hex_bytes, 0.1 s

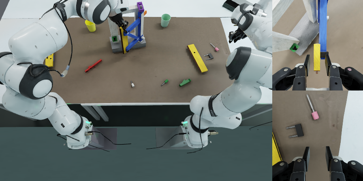R 653 848 735, -1 99 10, 100 0 9, 31. L -86 726 738, 20 95 25, 78 0 -63, 34. Camera 1034, 0 92 40, 100 0 0

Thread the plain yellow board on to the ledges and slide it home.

800800800800800800A358008017F68008008009DC
